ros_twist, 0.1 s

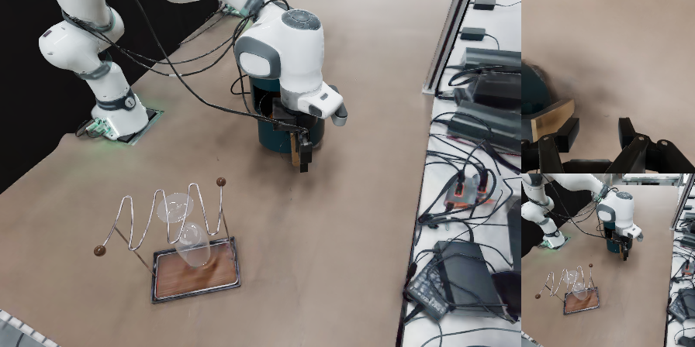R 688 -54 114, 0 0 -100, 49 -87 0, 52. Camera 888 -607 724, -34 57 -75, 91 41 -10

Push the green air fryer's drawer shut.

twist: {linear: {x: -0.064, y: 0.129, z: -0.014}, angular: {x: -0.03, y: -0.02, z: 0.00}}
gripper: {position: 0.052}
